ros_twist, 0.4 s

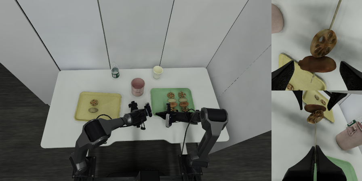R 293 -136 64, 31 86 -41, 80 -1 59, 1. L 292 20 71, 41 14 -90, -88 -21 -43, 87. Camera -96 30 1034, 50 -2 -86, -2 -100 2

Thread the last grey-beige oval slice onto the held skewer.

right_twist: {linear: {x: -0.001, y: -0.001, z: -0.002}, angular: {x: 0.00, y: 0.00, z: 0.00}}
right_gripper: {position: 0.000}
left_twist: {linear: {x: -0.014, y: 0.065, z: 0.042}, angular: {x: -0.01, y: 0.19, z: -0.01}}
left_gripper: {position: 0.089}
